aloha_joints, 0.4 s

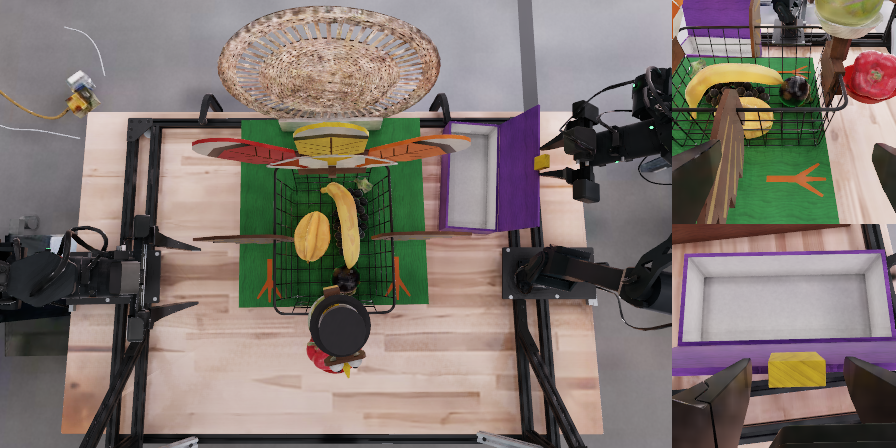R joints -104 79 68 -83 -30 -100, 220 -423 189, 5 50 -87, 100 -8 0, 46. L joints 0 36 53 -45 -1 0, -2 221 307, 0 -88 -47, -100 0 -1, 78. Camera -2 -3 920, 13 -1 -99, 0 -100 1
[-0.009, 0.627, 0.930, -0.782, -0.015, -0.001, 0.98, -1.810, 1.383, 1.184, -1.454, -0.529, -1.748, 0.58]

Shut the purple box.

[-0.009, 0.627, 0.930, -0.782, -0.015, -0.001, 0.98, -1.809, 1.385, 1.184, -1.454, -0.529, -1.748, 0.52]
